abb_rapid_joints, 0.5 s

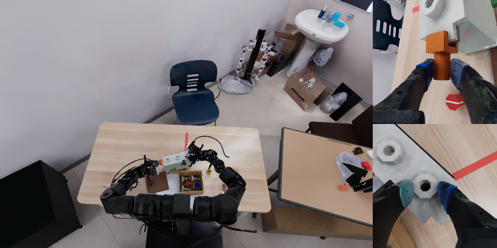R joints 45 26 -59 66 44 28 -30, 377 3 138, 33 66 -68, 89 -46 -2, 28. L joints -19 -60 56 77 6 -3 -24, 323 190 117, 64 -58 -50, -70 -17 -69, 18. Camera -161 -4 1321, 54 1 -84, 4 -100 1
T_ROB_R: MoveAbsJ [44.6,26.5,-59.3,65.7,44.1,28.4,-29.9], vmax, fine, tool0;
T_ROB_R: g_MoveTo 28.0;
T_ROB_L: MoveAbsJ [-19.1,-59.9,56.3,76.6,5.7,-3.3,-23.6], vmax, fine, tool0;
T_ROB_L: g_MoveTo 17.5;

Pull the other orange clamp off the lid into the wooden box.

T_ROB_R: MoveAbsJ [46.1,28.2,-60.4,64.7,44.9,27.2,-30.6], vmax, fine, tool0;
T_ROB_R: g_MoveTo 0.0;
T_ROB_L: MoveAbsJ [-18.6,-62.5,55.4,73.7,4.5,-2.3,-23.0], vmax, fine, tool0;
T_ROB_L: g_MoveTo 0.0;
